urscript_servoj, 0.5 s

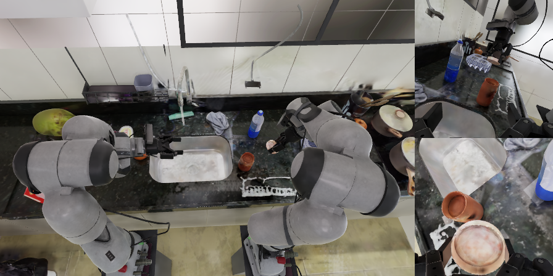R joints 1 -7 -25 -144 28 123 -95, 405 -388 174, 4 48 -88, 79 -55 -27, 71. L joints -45 7 44 -150 -94 98 136, 407 53 209, 10 -98 -18, -94 -15 31, 88. Camera -146 -29 1158, 53 -4 -85, -5 -100 1
servoj([0.0130, -0.1281, -0.4409, -2.5100, 0.4938, 2.1506, -1.6662]) # right
rq_move(51) # right
servoj([-0.7808, 0.1225, 0.7627, -2.6266, -1.6363, 1.7104, 2.3744]) # left
rq_move(0) # left

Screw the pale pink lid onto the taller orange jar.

servoj([0.0439, -0.1643, -0.4193, -2.5166, 0.6820, 1.9946, -1.8564]) # right
rq_move(167) # right
servoj([-0.7740, 0.1182, 0.7829, -2.6024, -1.5798, 1.6570, 2.0672]) # left
